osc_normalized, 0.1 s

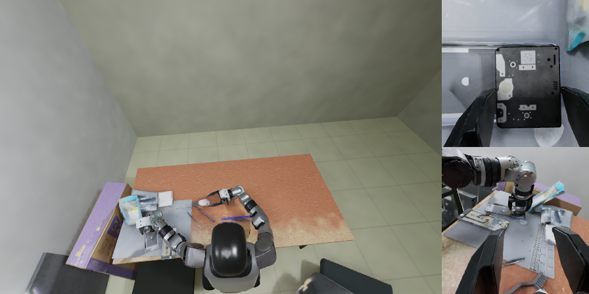R 274 104 201, -29 95 -10, 92 30 25, 42. L 199 456 32, -2 46 -89, 95 30 13, 54. Camera -121 11 1121, 65 2 -76, 0 -100 -3

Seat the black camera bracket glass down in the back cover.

[0.000, 0.000, 0.000, 0.000, 0.000, 0.000, -0.05, 0.002, 0.005, -0.009, 0.000, 0.000, 0.000, -0.15]
